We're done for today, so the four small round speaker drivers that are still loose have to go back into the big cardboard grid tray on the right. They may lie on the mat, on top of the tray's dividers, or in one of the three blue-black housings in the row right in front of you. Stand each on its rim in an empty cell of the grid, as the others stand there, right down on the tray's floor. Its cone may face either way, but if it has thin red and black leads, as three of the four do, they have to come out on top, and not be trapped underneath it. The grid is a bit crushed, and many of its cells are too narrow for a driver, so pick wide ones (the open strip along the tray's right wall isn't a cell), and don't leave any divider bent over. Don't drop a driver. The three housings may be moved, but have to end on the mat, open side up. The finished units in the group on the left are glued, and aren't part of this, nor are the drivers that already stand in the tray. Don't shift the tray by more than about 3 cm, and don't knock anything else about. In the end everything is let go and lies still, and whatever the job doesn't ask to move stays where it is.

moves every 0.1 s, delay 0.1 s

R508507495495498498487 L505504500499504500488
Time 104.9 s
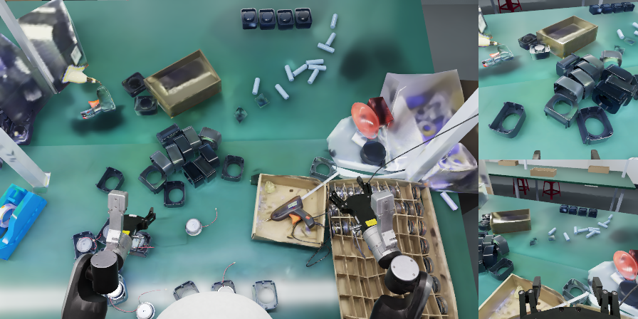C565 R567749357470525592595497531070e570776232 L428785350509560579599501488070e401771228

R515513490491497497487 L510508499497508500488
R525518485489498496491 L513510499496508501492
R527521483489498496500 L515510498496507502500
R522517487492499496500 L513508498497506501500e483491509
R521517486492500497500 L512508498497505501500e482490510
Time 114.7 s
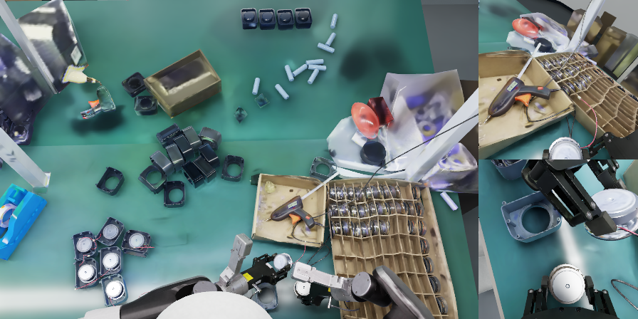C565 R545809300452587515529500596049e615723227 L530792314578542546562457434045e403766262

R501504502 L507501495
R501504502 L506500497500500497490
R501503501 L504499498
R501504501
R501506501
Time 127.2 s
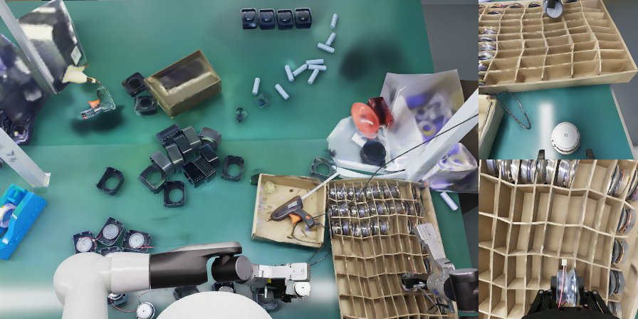C565 R617793305495596527598500518026e612718210 L539804300567574497496500400057e418743294

R500506501 L510507498
R501505500 L512511498
R502505501 L512512498
R503506501 L511510498
R502507501 L509508498
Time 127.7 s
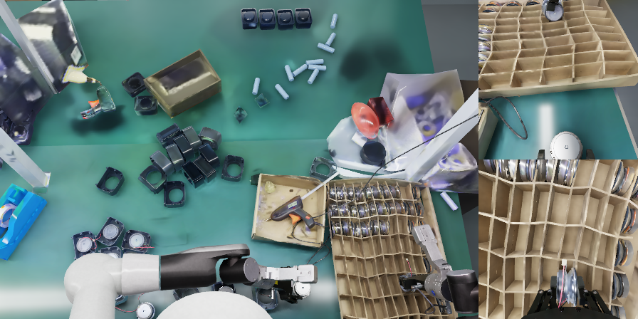C565 R617796305495596527598500518026e611719210 L543809300567574497496500400057e422745294

R501507501 L508506498
R500509501 L506505499
R500510501 L506504498
R500507500 L504503498
R500505500 L503502498
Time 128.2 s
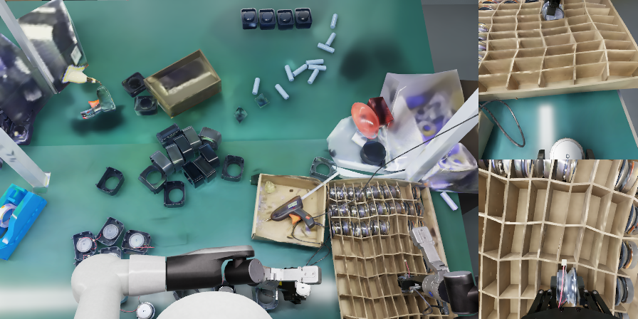C565 R617800305495596527598500518026e612719210 L546811300567574498496500400057e426746293

R500506501 L502501499
R500507500 L503501498
R500507500 L502500498500500500472
R500507500 L502500498500500500472
R500505500 L501500499500500500481
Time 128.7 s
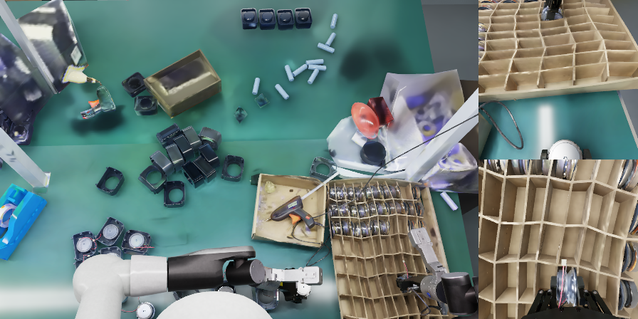C565 R617803305495596527598500518026e612720211 L547812300567574497496500400049e426747293

R500502500 L501500499500500500481
L501500500500500500481e500504497
hold
hold
hold
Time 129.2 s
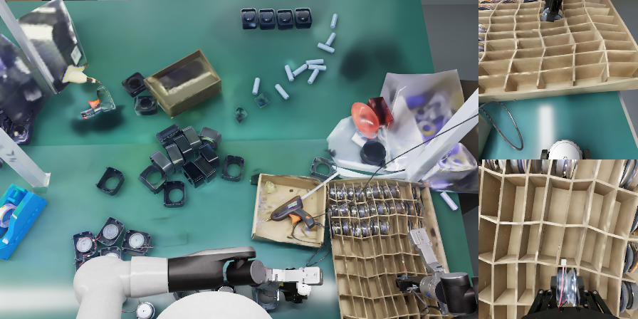C565 R617804305495596527598500518026e612720211 L547812300567574497496500400049e427748293

hold
R500500500500499500515
R500500500500499500515
R500500500500500500512
R502501500
